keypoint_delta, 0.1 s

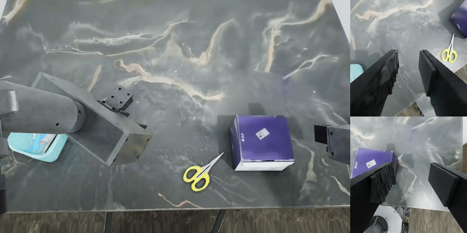R 272 419 170, -5 88 46, 100 0 10, 52. L -80 432 189, 25 91 33, 82 -1 -58, 30. Camera 554, 0 90 43, 100 0 0

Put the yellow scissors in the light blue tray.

R500500500505500500496500500 L556500487508498493506498505
